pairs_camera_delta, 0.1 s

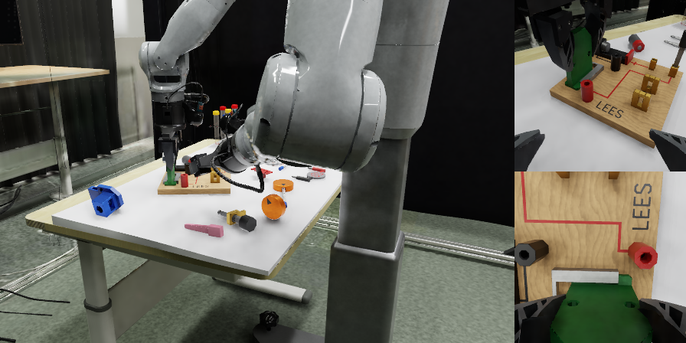R -214 -19 1061, 0 95 33, 5 33 -94, 56. L -98 -6 944, -51 24 83, 82 -17 55, 79. Camera 389, 0 -95 -32

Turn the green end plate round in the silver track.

R: position x=+0 y=+2 z=-7 rotation rx=-0.4 ry=+0.0 rz=+0.0 grip=-41 | L: position x=+0 y=+0 z=+0 rotation rx=+0.0 ry=+0.0 rz=+0.0
